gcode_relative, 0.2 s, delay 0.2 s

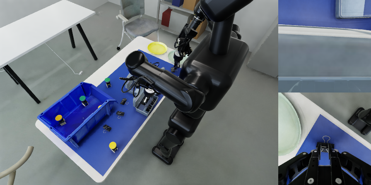R 266 -329 40, 5 -9 -99, -57 81 -11, 20. L 269 83 43, 14 -4 -99, 17 -98 7, 30. Camera -49 608 957, 35 -48 -80, -81 -59 0

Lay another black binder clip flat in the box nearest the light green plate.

T1 G91 G1 X-0.3 Y1.2 Z28.9 A0.1 B0.0 C0.4 S11.7
T2 G91 G1 X1.0 Y0.3 Z2.6 A-0.1 B-0.1 C0.1 S29.9
